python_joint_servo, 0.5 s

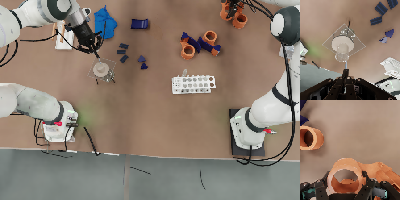R joints 10 32 -1 -100 2 132 -84, 651 -433 102, -2 0 -100, 100 1 -2, 78. L joints -16 -16 -6 -144 -31 104 -42, 264 288 254, -47 -32 -82, 57 -82 -1, 0. Camera -185 8 1154, 25 1 -97, 3 -100 -1
right.servo_j([0.168, 0.554, -0.016, -1.752, 0.029, 2.297, -1.460])
right.gripper.move(0.078)
left.servo_j([-0.277, -0.285, -0.113, -2.517, -0.538, 1.808, -0.728])
left.gripper.move(0.000)

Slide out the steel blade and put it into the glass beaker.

right.servo_j([0.156, 0.580, -0.024, -1.715, 0.033, 2.287, -1.459])
right.gripper.move(0.039)
left.servo_j([-0.273, -0.305, -0.102, -2.534, -0.520, 1.780, -0.690])
